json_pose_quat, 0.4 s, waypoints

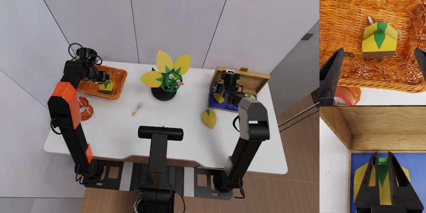R 482 -316 61, 72 -10 -68, -13 -99 0, 13. L 423 335 135, 47 0 -88, 1 -100 1, 92. Camera -106 -4 889, 46 2 -89, 8 -100 1
{"right": {"position": [0.482, -0.316, 0.061], "rotation": [0.028, 0.915, -0.061, 0.397], "gripper": 0.013}, "left": {"position": [0.423, 0.335, 0.135], "rotation": [0.002, 0.970, 0.004, 0.242], "gripper": 0.092}}

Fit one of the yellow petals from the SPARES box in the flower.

{"right": {"position": [0.390, -0.255, 0.082], "rotation": [-0.090, 0.850, -0.227, 0.467], "gripper": 0.000}, "left": {"position": [0.371, 0.238, 0.150], "rotation": [0.193, 0.947, 0.086, 0.243], "gripper": 0.093}}
